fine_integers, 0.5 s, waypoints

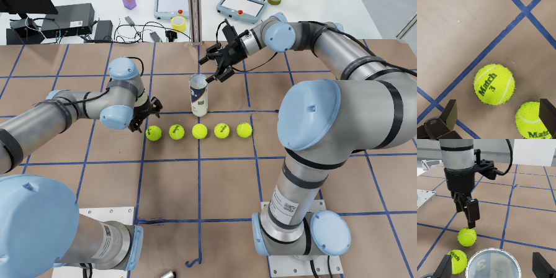R 558 -28 258, -24 86 -45, 96 27 0, 87. L 429 193 112, 0 0 -100, 71 -71 0, 87. Camera -27 -24 888, 44 -2 -90, -4 -100 1
55825,-2788,25790,-12971,-17051,-7956,8700,42905,19288,11174,28987,12006,49,8749

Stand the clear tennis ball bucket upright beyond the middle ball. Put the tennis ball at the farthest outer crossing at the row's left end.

done
